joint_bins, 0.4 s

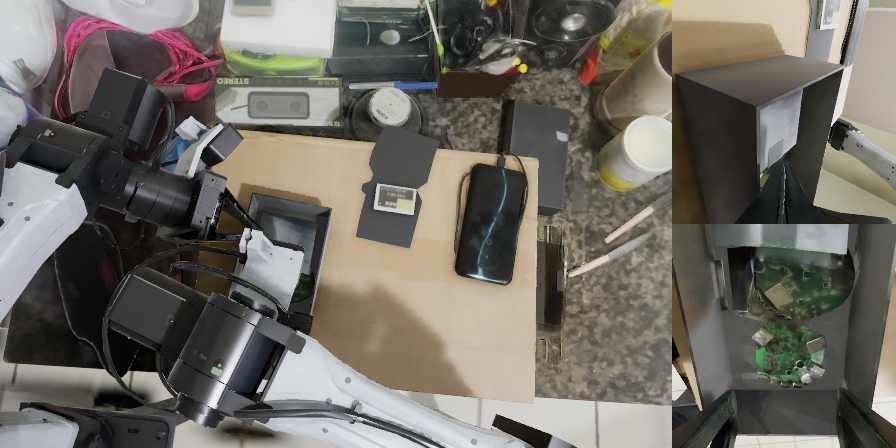R joints 70 125 130 -92 6 76, 160 83 370, 12 2 -99, -10 -99 -3, 59. L joints -12 95 73 -62 54 -10, 274 111 365, -12 -81 -58, -2 -58 81, 0. Camera 144 7 1019, 22 1 -98, 10 -99 1

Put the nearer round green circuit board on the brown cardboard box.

124 136 128 128 116 124 150 125 131 113 150 127 122 0
